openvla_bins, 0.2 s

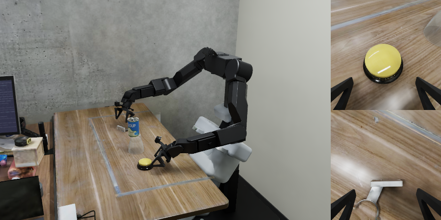R -297 63 2119, -32 94 -6, -77 -22 60, 95. L -58 269 1671, -80 49 34, 17 -35 92, 99. Camera 870, 0 -94 -34

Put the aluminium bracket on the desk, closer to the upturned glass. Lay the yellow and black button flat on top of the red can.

129 129 129 128 129 128 245 128 128 128 128 129 128 255
